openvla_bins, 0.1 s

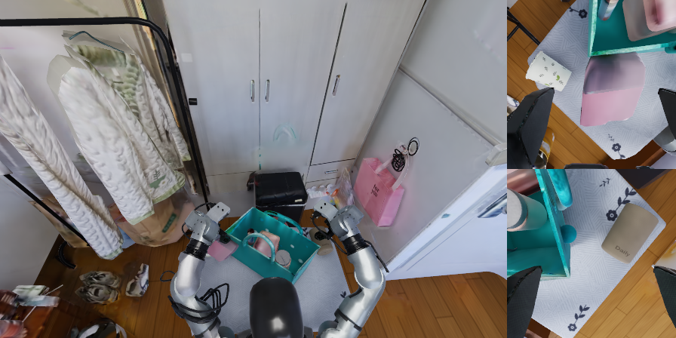R 255 219 863, -21 46 86, 76 -48 44, 81. L -121 227 846, 28 44 85, 77 43 -47, 81. Camera 1039, 1 -67 -74

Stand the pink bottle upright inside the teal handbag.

done
